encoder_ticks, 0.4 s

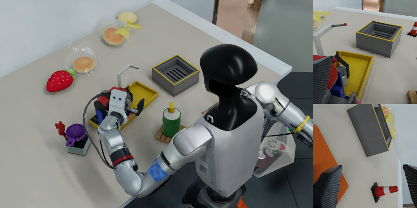R joints 57 -22 -25 -32 -30 -36 3, 151 -223 85, 95 20 -22, 28 -39 88, 60. L joints -23 49 -1 -10 -49 22 -48, 319 97 174, 42 -90 -8, -91 -42 2, 81. Camera -424 649 1089, 52 -47 -72, -67 -74 0
2694,1801,1761,1686,1705,1642,2086,60,1789,2610,2041,1937,1485,2294,1502,81

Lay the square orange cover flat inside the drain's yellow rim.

2743,1994,1677,1823,1226,1442,1616,60,1789,2610,2041,1937,1485,2294,1502,83
